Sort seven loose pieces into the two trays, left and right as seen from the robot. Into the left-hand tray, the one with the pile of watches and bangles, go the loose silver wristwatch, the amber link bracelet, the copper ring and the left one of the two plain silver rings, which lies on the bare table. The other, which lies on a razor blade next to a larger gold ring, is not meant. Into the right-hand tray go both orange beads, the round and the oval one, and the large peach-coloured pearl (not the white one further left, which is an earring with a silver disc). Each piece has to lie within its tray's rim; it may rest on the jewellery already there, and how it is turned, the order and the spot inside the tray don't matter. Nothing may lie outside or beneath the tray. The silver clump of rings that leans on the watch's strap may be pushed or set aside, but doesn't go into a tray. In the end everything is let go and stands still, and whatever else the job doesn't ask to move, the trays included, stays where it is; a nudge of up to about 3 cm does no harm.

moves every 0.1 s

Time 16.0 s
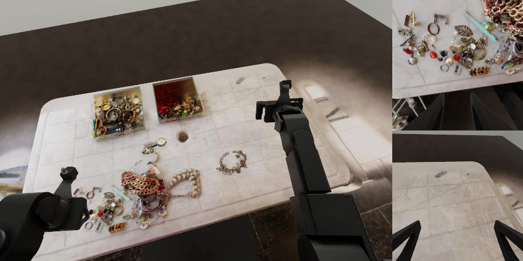C559 R576626355508550586599485499099e583605237 L427633260500600499600500505034e399574188

L502500500
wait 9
L488504493500507500500
L475508486500514500500
L464521482498511504500e469462501
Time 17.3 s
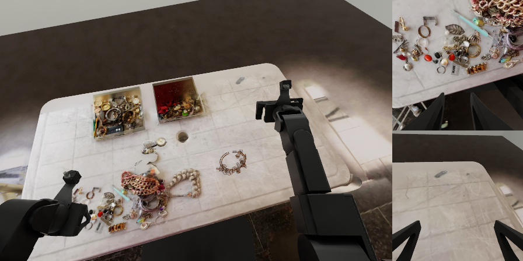C559 R576626355508550586599485499099e583605237 L425634258503600503600497492034e396570186

L467530488497505505500e478477509
L481529490496503503500
L490526493497501501500
L492523497
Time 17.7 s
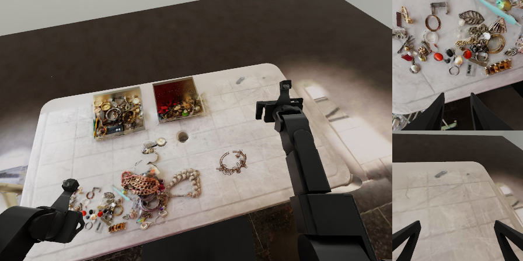C559 R576626355508550586599485499099e583605237 L420643256501600501599499487034e391565188

L494521498
L495518498
L495515498
L495513499
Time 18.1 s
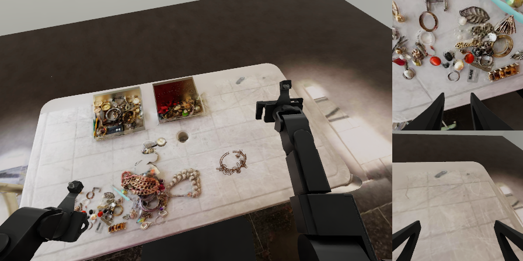C559 R576626355508550586599485499099e583605237 L420648256501600500599499487034e392567189

L495512498
L496512498
L495511499
L494510499
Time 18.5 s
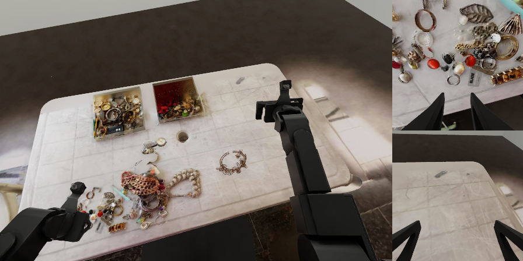C559 R576626355508550586599485499099e583605237 L420651256501600500599499487034e393569190

L494507499
L495505498
L496504499
L496504499
L495504499
